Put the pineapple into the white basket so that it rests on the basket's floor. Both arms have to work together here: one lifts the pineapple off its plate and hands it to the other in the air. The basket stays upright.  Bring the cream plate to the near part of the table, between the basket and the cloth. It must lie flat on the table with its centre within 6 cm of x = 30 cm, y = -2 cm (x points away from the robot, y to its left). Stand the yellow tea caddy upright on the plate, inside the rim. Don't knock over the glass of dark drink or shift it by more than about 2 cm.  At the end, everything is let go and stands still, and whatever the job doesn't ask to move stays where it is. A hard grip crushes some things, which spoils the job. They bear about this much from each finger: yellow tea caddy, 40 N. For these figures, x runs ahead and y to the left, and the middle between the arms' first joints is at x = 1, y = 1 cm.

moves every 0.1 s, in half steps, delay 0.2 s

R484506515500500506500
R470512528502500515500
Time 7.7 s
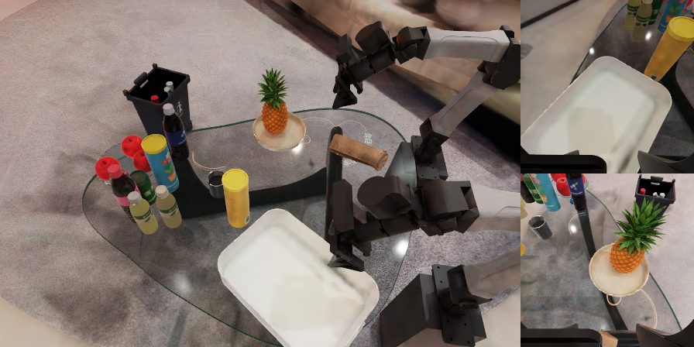C552 R556666452428568513516499599073 L537668328430571510513500599073

R451522545502498523500
R442534558504496526500
R439532553504494526500
R432528549506492526500
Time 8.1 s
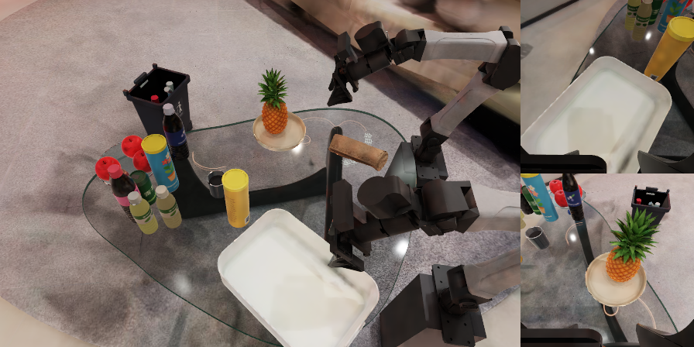C552 R552668458422561515518500598073 L537668328430571510513500599073

R434528541506492526500
R441528537504492524500
R452526533503494519500
R463520524505494514500
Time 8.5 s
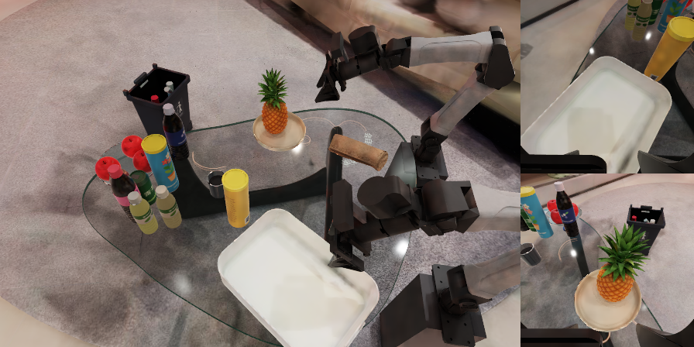C552 R543671466414549515517501598073 L537668328430571510513500599073

R470520519503494511500
R475524516502494509500
R482532516501496504500
R486536515501496502500
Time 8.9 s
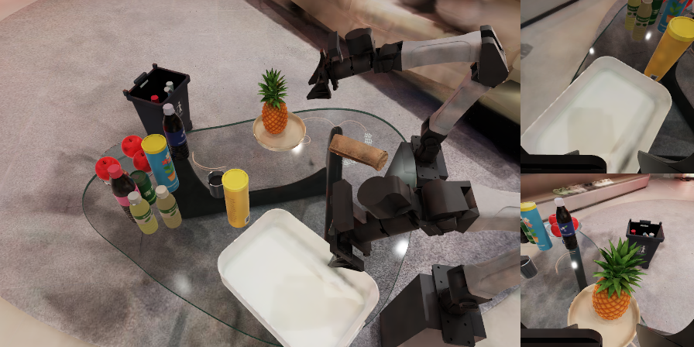C552 R537670469410541514516500599073 L537668328430571510513500599073

R488536514
R488536514500498500500
R488536515500498500500
R493536511
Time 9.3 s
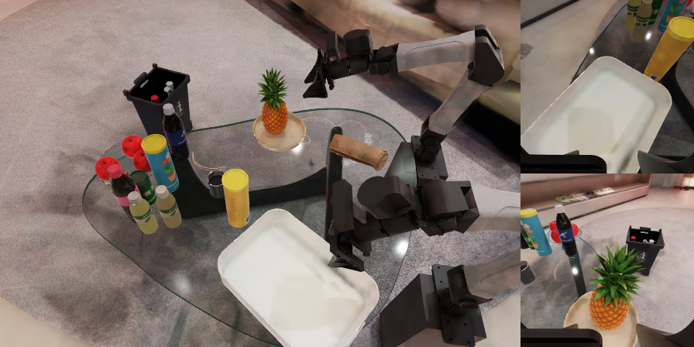C552 R535670471408537514515500599073 L537668328430571510513500599073

R499536506
R503536503500498494500
R503538503498498493500
R506540501498498491500
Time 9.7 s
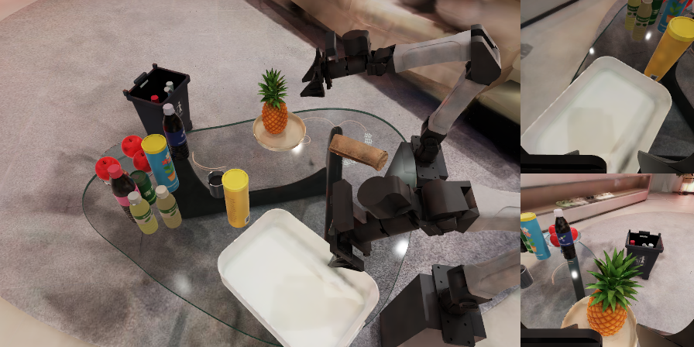C552 R533670472407534514515500599073 L537668328430571510513500599073

R506540501498500491500
R506536501498500491500
R504522501
R501508502
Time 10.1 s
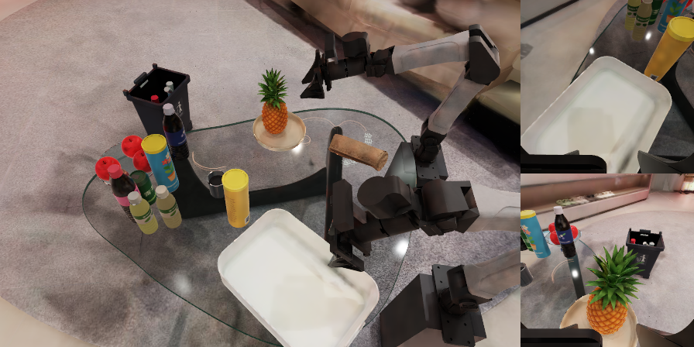C552 R534674472408537513514500599073 L537668328430571510513500599073

hold
hold
hold
hold
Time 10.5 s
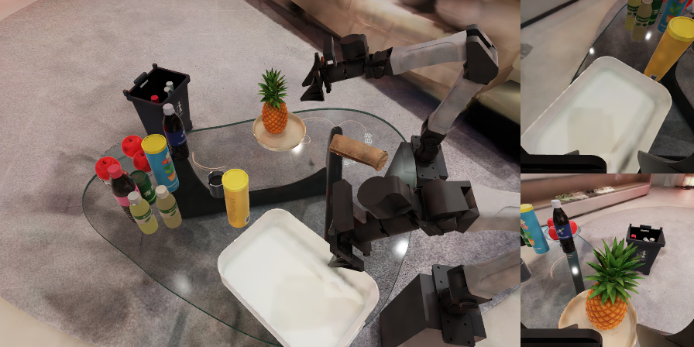C552 R534675473408538513514500599073 L537668328430570510513500599073

R491504502500500508500
R480510505502500517500
R462518513503500530500
R446520517504500540500
R429508521506500549500
R417488520507500553500
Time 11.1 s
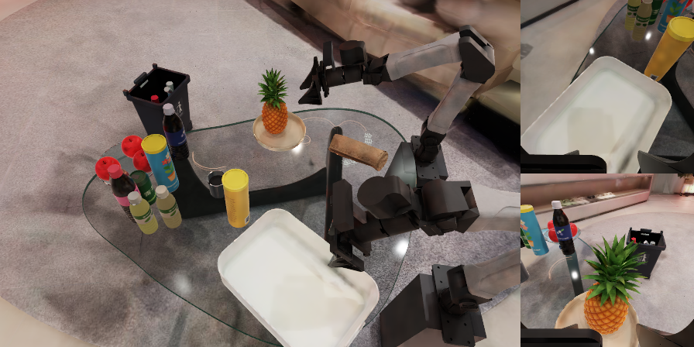C552 R531682474406531513514500599073 L537668328430570510513500599073

R430462515507500547500
R435446512506500541500
R438438507506500534500
R437448505505500530500
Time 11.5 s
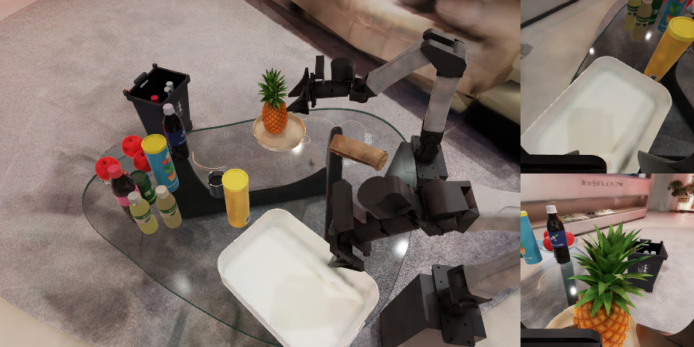C552 R522688477402517514514500599073 L537668328430570510513500599073

R447458505502500523500
R457468499499500518500
R461470498499500514500
R464470497499500514500
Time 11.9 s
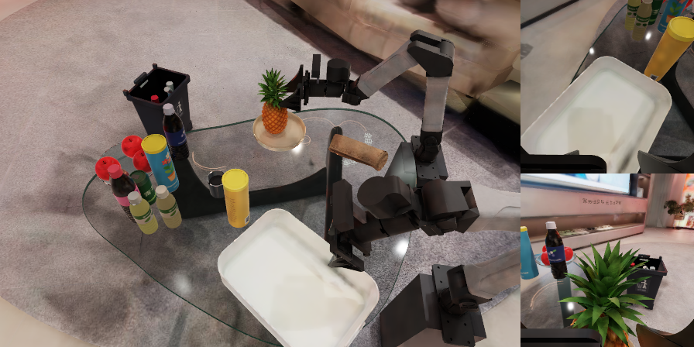C552 R516686479401508514514499599073 L537668328430570510513500599073

R464472497499500512500
R466476497499500512500
R466478497499500510500
R469480498498502510500
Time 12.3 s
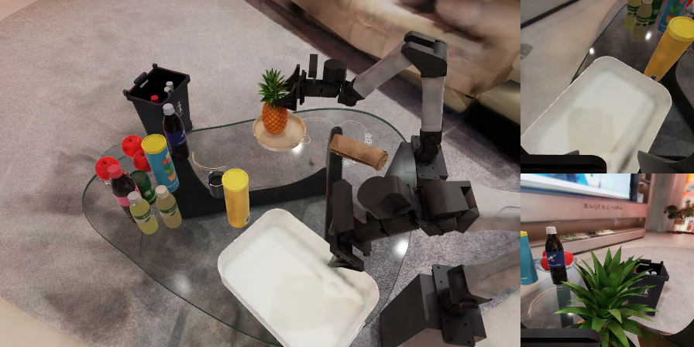C552 R512685479401505514514499599073 L537668328430570510513500599073

R474478498498502510500
R480476497498502508500
R484478498498502508500
R484478498498502508500
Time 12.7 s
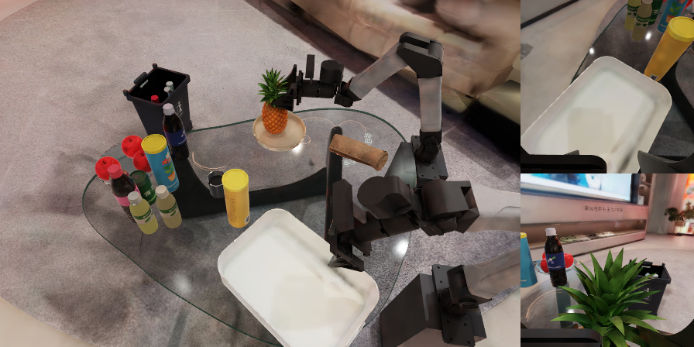C552 R510685479401503513513499599073 L537668328430570510513500599073

R484478498498502508500
R486478499499502506500
R488482497
R494490499
R498496500
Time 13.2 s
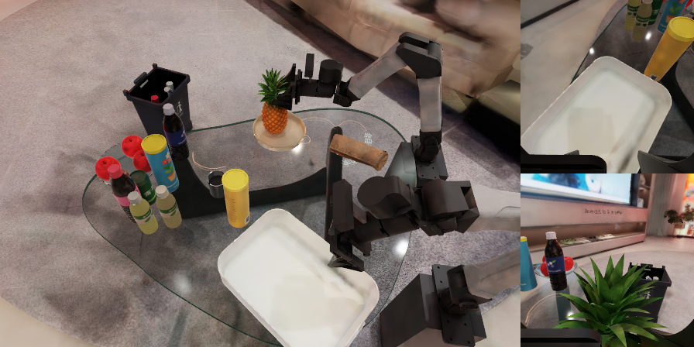C552 R508683479401501513513499599073 L537668328430570510513500599073

hold
hold
R500500500500500500460
R500500500500500500460
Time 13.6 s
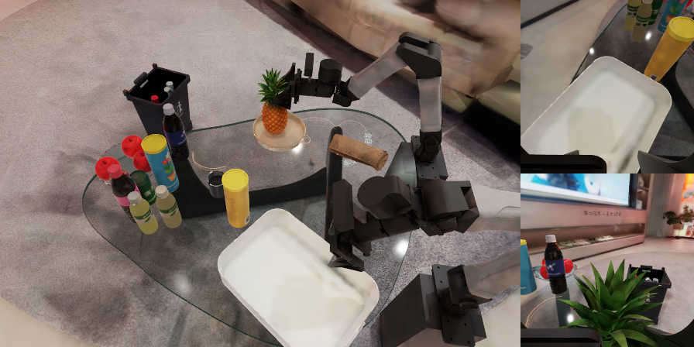C552 R508682479401500514514500599073 L537668328430570510513500599073

R500500500500500500460
R500500502500500500460
R500502500500500500460
R502500500500500500460
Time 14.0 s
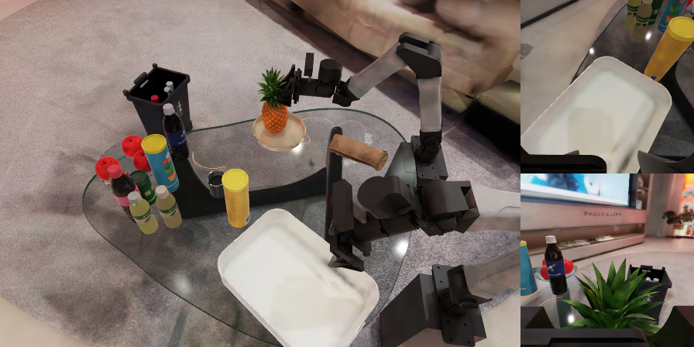C552 R508682479401500514514501599044 L537668328430570510513500599073

R500500502502500500460
R500478498 L498496508503506503500
R501454494 L494492515505512505500
R504428484500498500490 L492488525508520508500
R507400473502494500490 L490484531510526511500
R508382467503492505490 L492484533512528511500
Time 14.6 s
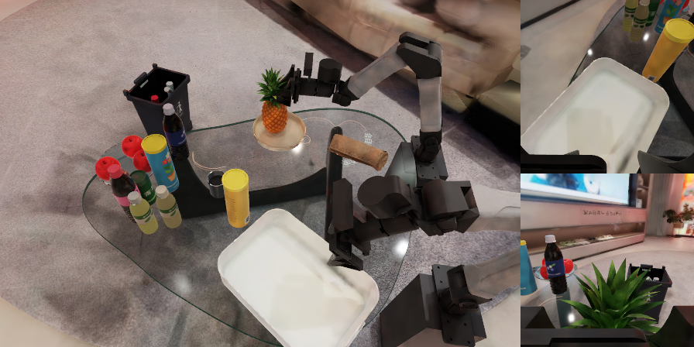C552 R508682479401502514514501599044 L537667329429570512516499599073

R511382447504480509490 L491480537513532514500
R516402428504470507490 L492480541515534514500
R518436430501468502490 L493486537512530511500
R518456414502460500490 L494486542514534512500
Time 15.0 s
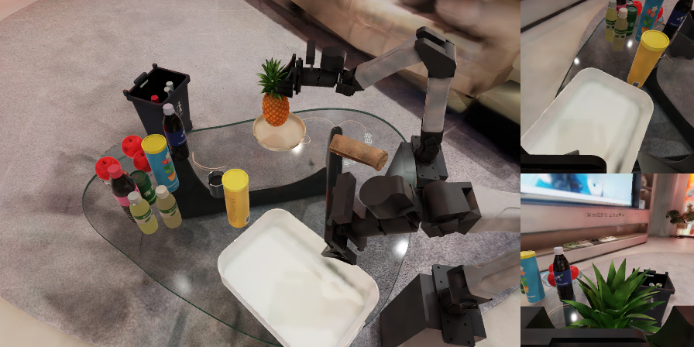C552 R508668474400501509509501600044 L534664334427563527530493595073

R520464404502454500490 L493486546515538514500
R518462422503462505490 L495490536512530511500
R522456413502458507490 L492492539512534511500
R527456408502456507490 L493494544514536510500
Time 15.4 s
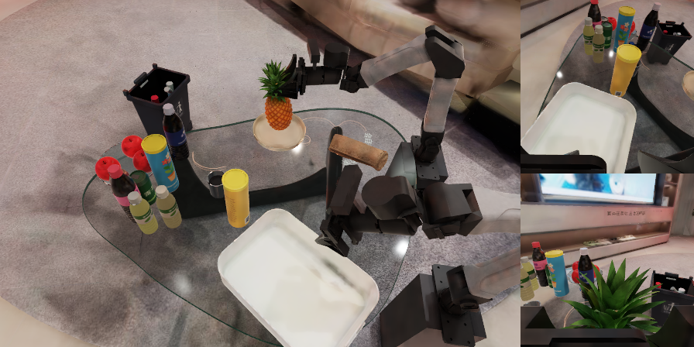C552 R509667464400503495495502600044 L533660339428556540543490590073

R526460422502462507490 L493502535511530507500
R528462414502458507490 L490502539513532507500
R530464406502454507490 L489498543512536509500
R527466424502462507490 L491502535511530507500
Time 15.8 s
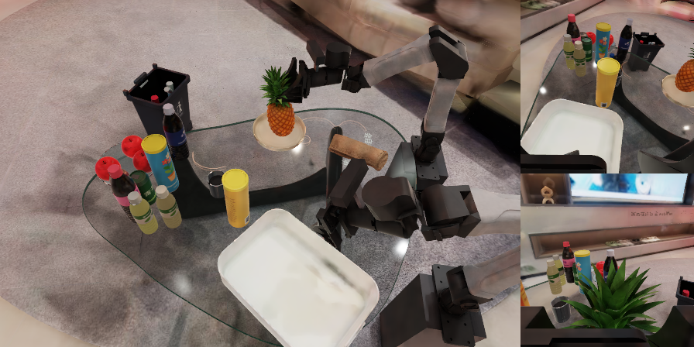C552 R510665454403502477477502597044 L532657344431548554556488582073

R530462415502458507490 L491498537512532509500
R533458409502456507490 L489490543514536512500
R529458425502464507490 L491492535512530509500
R529452417502460509490 L489490536512532511500
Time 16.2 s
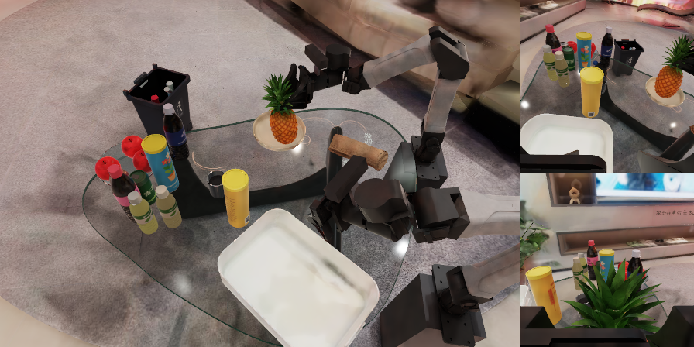C552 R513665442409503458458503591044 L530655350439540568569486571073

R530446413501456511490 L490482541515536514500
R526446430501462511490 L490482532512528511500
R528450422501458511490 L489480536513532514500
R532460415500456506490 L488480540515534514500
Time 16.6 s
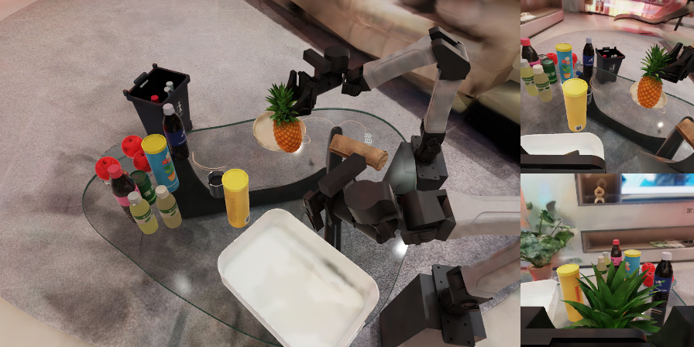C552 R515663432417503445445503583044 L529654355446534577578486561073

R528470431501464504490 L490484532512530511500
R528476421501458502490 L491486537513532514500
R529482419500456502490 L492482541515536514500
R522486437500464500490 L494484533511530513500
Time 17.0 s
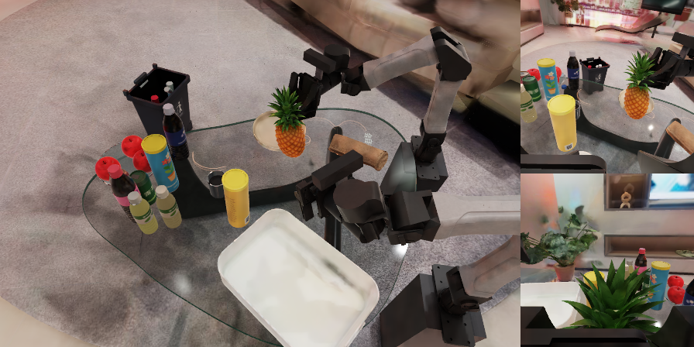C552 R517658420429500429429501571044 L527650360457525587587487547073

R526490428500460500490 L491484535513532514500
R527490426500458498490 L495482538513534514500
R524490436500464500490 L495486536512530511500
R526490438500466498490 L497488536512528509500
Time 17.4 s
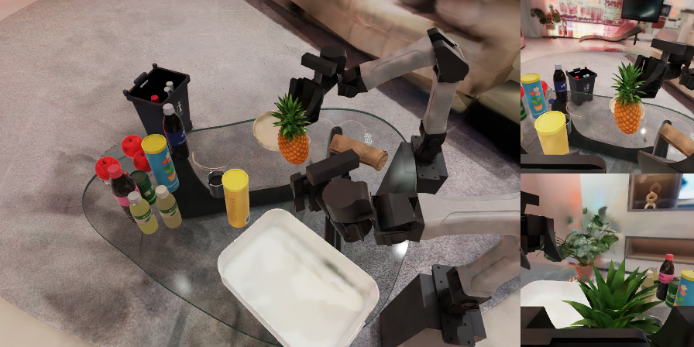C552 R519657411441499419419500559044 L525648364466517592593490536073

R526492447500468498490 L500490531511526507500
R520490452500470498490 L497490530511526507500
R520492455500474500490 L496492526509522506500
R519494466500478498490 L499498520507518504500
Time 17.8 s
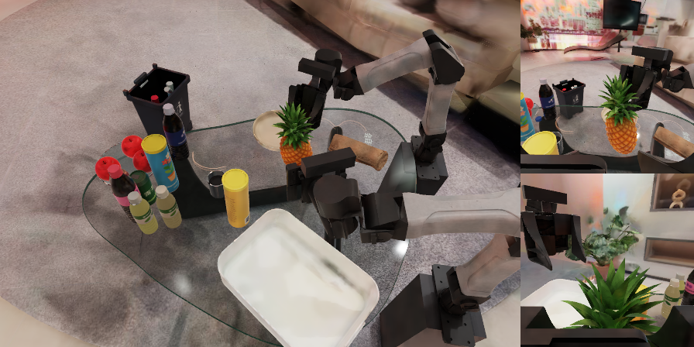C552 R521655401456499410410500544044 L524645368478509597597496522073

R519496474500482498490 L501500519506516501500
R516494477500484498490 L500500516504514499500
R514494477500484500490 L498502516504512499500
R515494475500484500490 L498506516504512499500
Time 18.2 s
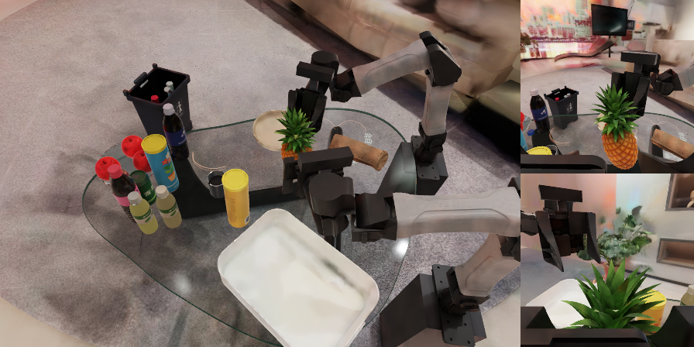C552 R522655397463500407407500537044 L523643370485506599599499515073

R515496475498484500490 L498506516502512499500
R514494479498486500490 L499508514503512497500
R512492485500488500490 L499510512501508496500
R509488490500492502490 L500512508501506494500
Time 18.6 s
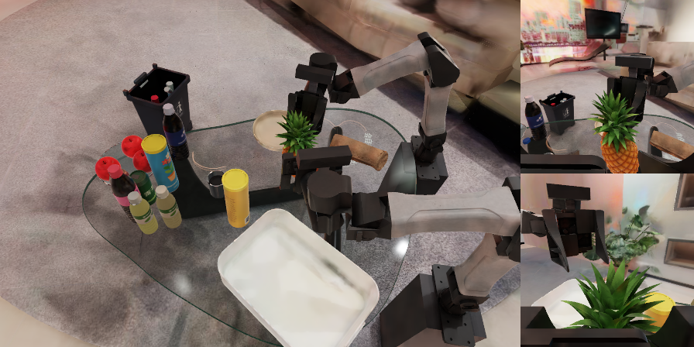C552 R523655394467500406406501533044 L523642372488504599599501512073

R508488494500494502490 L500512508501504494500
R510492494500494502490 L499514506501504494500
R510492494500494502490 L499516506500504494500
R510492494500494502490 L499518506500504494500
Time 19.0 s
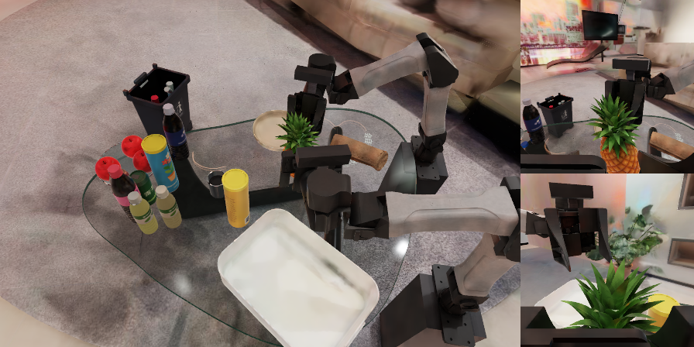C552 R523655393469500405405501531044 L523641372490503599599502510073

R507492496 L499514504500502494500
R505492497 L501506502
R502492499
R500492500
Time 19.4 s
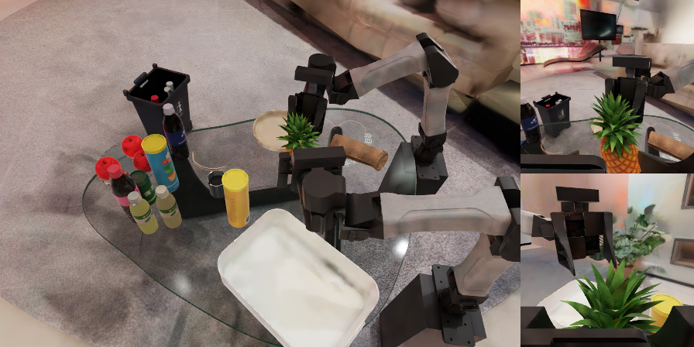C552 R524655393471500404404502529044 L523643373491503600600499509073

R500494500
R500496500
hold
hold
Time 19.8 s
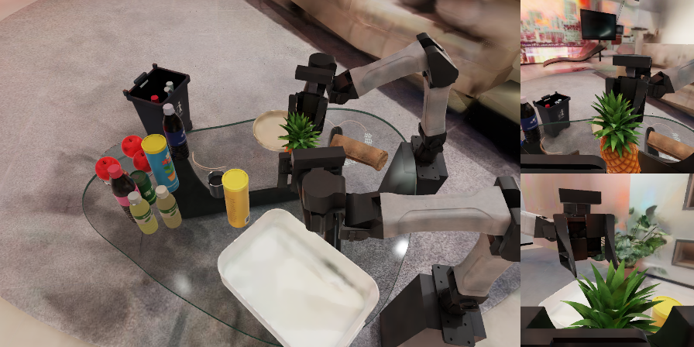C552 R524654393471499404404501529044 L523643373491503600600499509073

L504500517500504500500
L505500536502508500500
L505502563504512499500
L499500578506514501500
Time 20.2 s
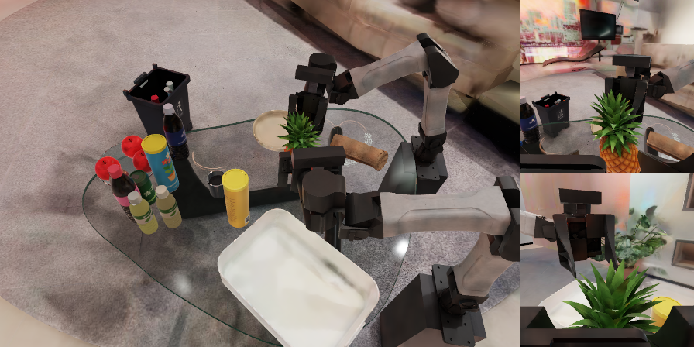C552 R524654393471499404404501529044 L524643375493503600600498507073

L490498565505510503500
L488490557505506505500
L486482546504502507500
L485480542504500509500
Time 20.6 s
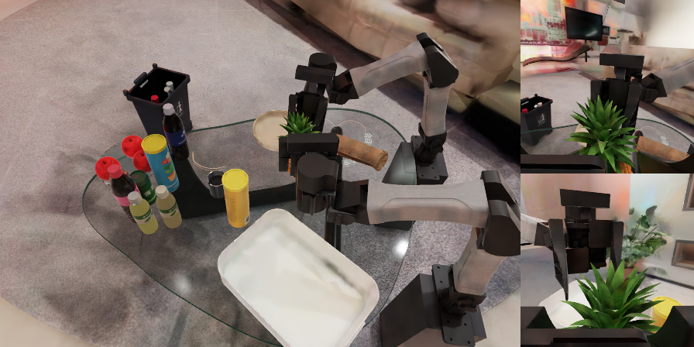C552 R524654393471499404404501529044 L526646386504502600600495497073

L484486537504498507500
L485492525502498507500
L485496519503496505500
L483496516503496505500
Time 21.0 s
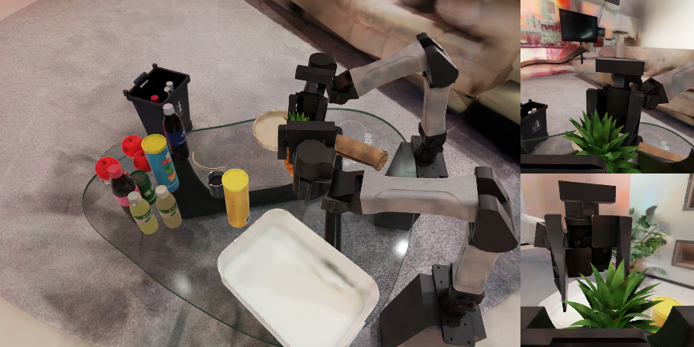C552 R524654393471499404404501529044 L527644394507501600600496493073

L485494519503496505500
L486494521503498505500
L486492521502498507500
L486492521502496507500
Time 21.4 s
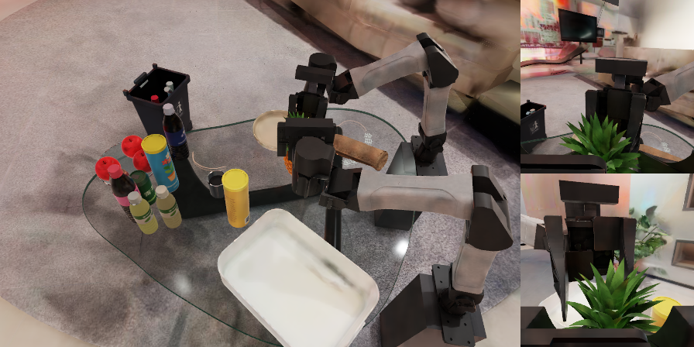C552 R524654393471499404404501529044 L526644396507500600600496493073

L486492515500496506500
L485496511501496504500
L484498504
L485502502
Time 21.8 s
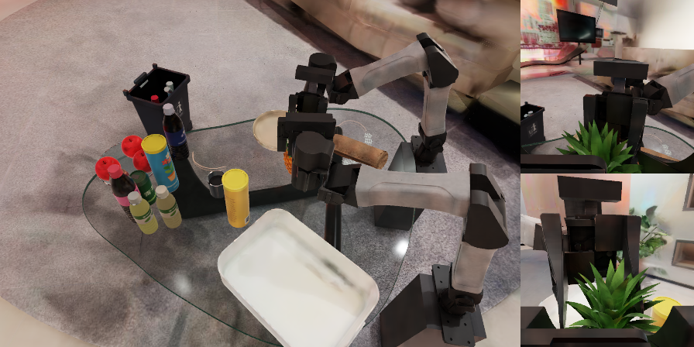C552 R524654393471499404404501529044 L527643399508500600600497492073

L485502502
L487502503
L489500501
L492500500
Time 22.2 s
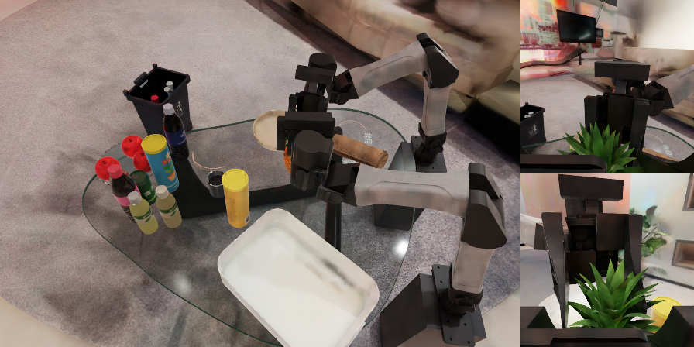C552 R524654393471499404404501529044 L526644399507500600600497493073

L496498499
L498498500
hold
L500500500500500502460
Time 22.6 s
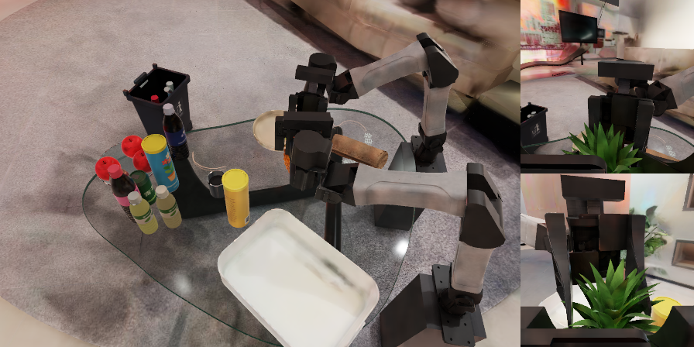C552 R524654393471499404404501529043 L525644399506500600600498494073

L500500498500500500460
L499500498500498500460
R502500500500500500460 L494500499500496498460
R502500500500500500460 L494500500500496498460
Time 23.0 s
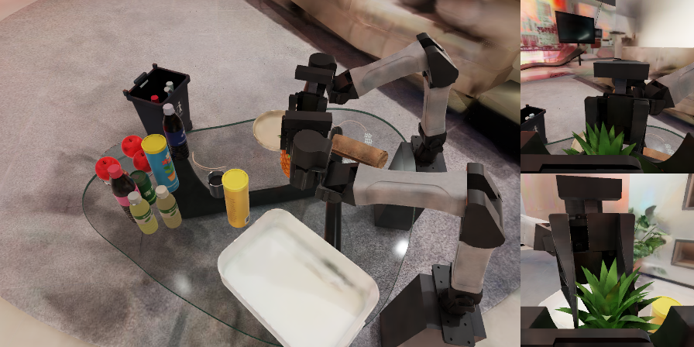C552 R524654393471499404404501529042 L526644399508500600600499492051

R500500500500500500460 L494500500500496498460
L494500500
L494500500
L496500501
L496500501
L496500501
L494500499
L494500499
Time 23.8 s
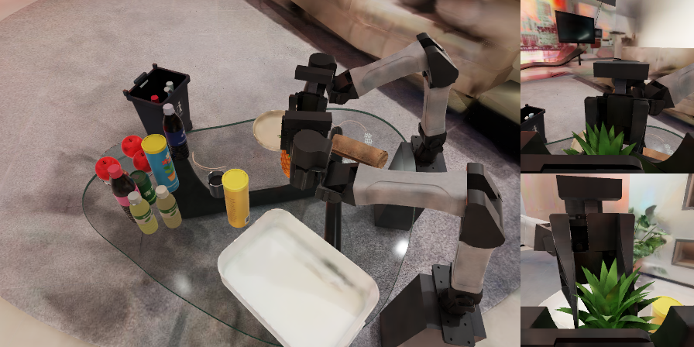C552 R524654393471499404404502529041 L526644399508500600600498492050

L496500501
L496500501
L496502501
L494502499
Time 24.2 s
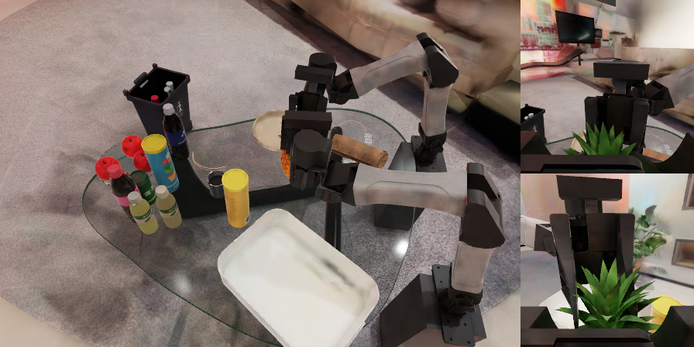C552 R524654393471499404404502529041 L526643399508500600600498492050

L496502501
L496502501
L496502501
L496502499
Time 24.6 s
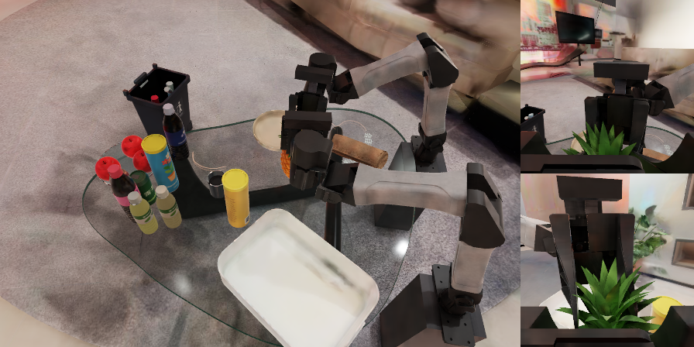C552 R524654393471499404404502529041 L526643399508500600600498492050

L496502499
L496502501
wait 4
R500500498500500500533
R500500498500500500533
R500500498500498500532
R514500487501490502513 L495500497
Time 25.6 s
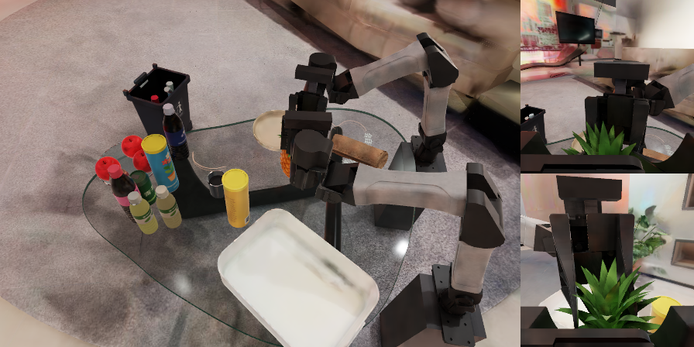C552 R523654394469499405405502531051 L526643400508500600600498492050

R522498477501486502500 L490500491
R522498477501486502500 L490500491
R522498477501486502500 L490500491
R531500502504492501500 L487500470500486500490
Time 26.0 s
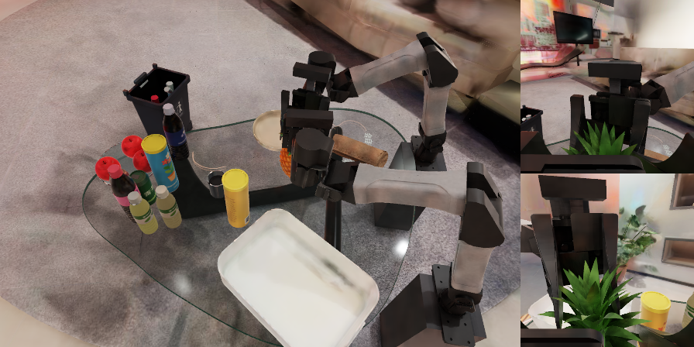C552 R521654396465499406407503535072 L527644401510500600600499490050

R539502524506500501500 L485500447500478498490
R547502551508508500500 L483496421500468498490
R547490576510516502500 L472482400503460503490
R539484601510524502500 L463474383505458505460
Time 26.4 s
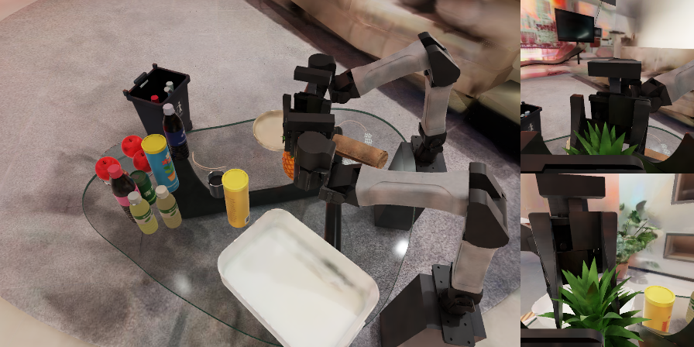C552 R526658396465503406407505535072 L529647399505501600600495495045

R522500578505520495500 L506462425503488511460
R514538566503522480500 L540450448504502516460
R510562566500526469500 L557446453504506516460
R513568571497530464500 L559454439505502514490
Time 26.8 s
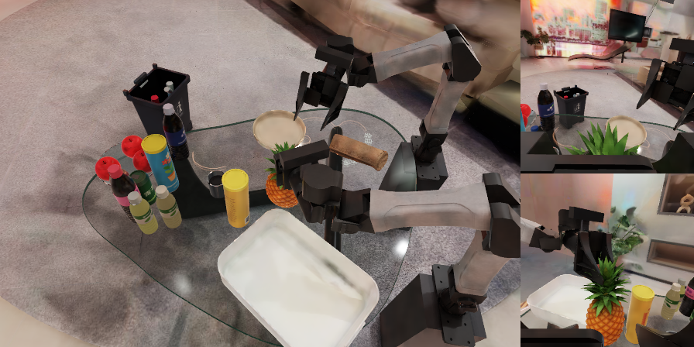C552 R530650409455503411411492545072 L515649380470503595595491530044

R507560578494536466500 L548454423505498514490
R500552574492538467500 L540454422504496516490
R498550564490536467500 L542456430502498515490
R497552561488536464500 L545458435500500515490
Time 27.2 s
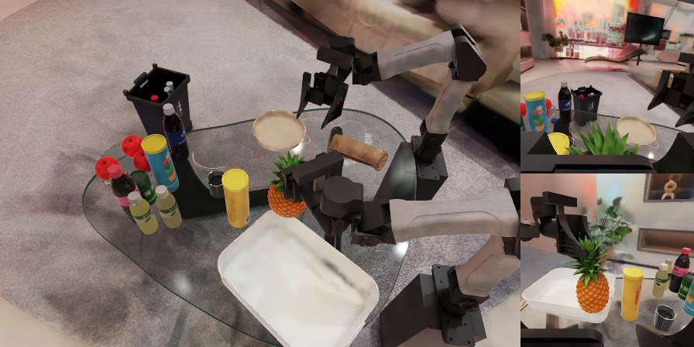C552 R533657418444508417417501556072 L516648367455502589589490545044

R498554564487538464500 L547458438501500513490
R500554564487536464500 L546462441501500513490
R500556564485538463500 L546466441499498510490
R500556566485538463500 L543468443500498508490
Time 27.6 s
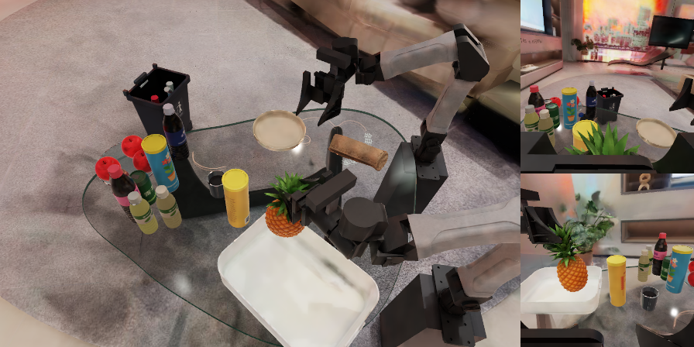C552 R532662426433512427427509568072 L515647352439501579579491561044

R503554563485538463500 L542468447500500508490
R502554565485538463500 L540470446500500508490
R504556565485540463500 L540476448499498506490
R505556563482538465500 L540478454499500504490
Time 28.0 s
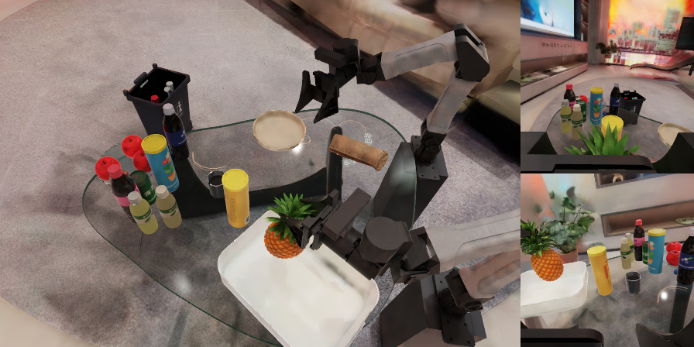C552 R532667434424517437440518578072 L514645337425500567566492574044

R507560564483540463500 L539496460499502504490
R509560564482540465500 L539516469499504506490
R509558564482540465500 L535530474499506506490
R509560564482540465500 L533540498498514508490
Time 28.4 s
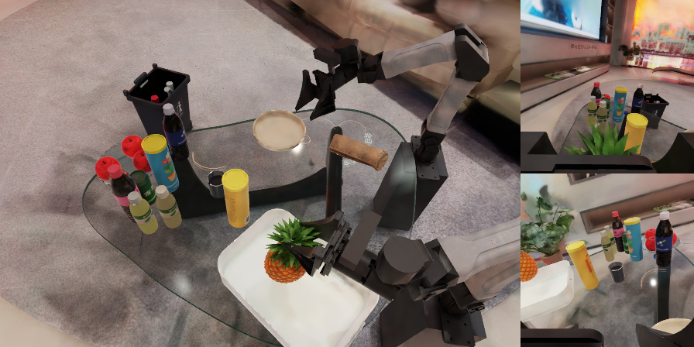C552 R532671442417522449454525585072 L514648323415501552552490585044

R509560562482538465500 L531538518497522514490
R509562562482538465500 L527542534496528517490
R509558548483532469500 L523522539494532517490
R510566558480536466500 L523524539494532517490
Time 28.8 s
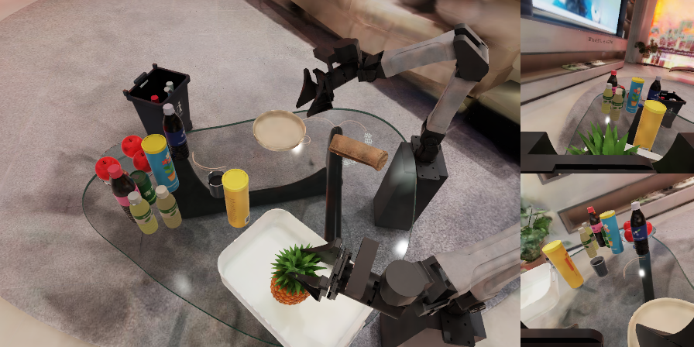C552 R532675449413528460468530590072 L516660317411504545544487589044

R509576570479544462500 L523522539493532519490
R511586585476552457500 L523520539493532519490
R510594591475556452500 L523518539494532515490
R509592593475556452500 L523502541495532513490
